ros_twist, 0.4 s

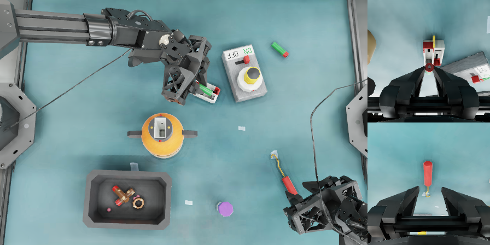R -159 -235 57, 28 19 -94, -44 90 5, 40. L 87 -18 59, -18 -41 -89, 91 -42 1, 13. Camera -151 35 781, 20 -2 -98, 0 -100 2

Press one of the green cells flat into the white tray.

right_twist: {linear: {x: 0.000, y: 0.000, z: 0.000}, angular: {x: 0.00, y: 0.00, z: 0.00}}
right_gripper: {position: 0.040}
left_twist: {linear: {x: 0.006, y: 0.001, z: -0.025}, angular: {x: -0.01, y: -0.01, z: 0.04}}
left_gripper: {position: 0.000}
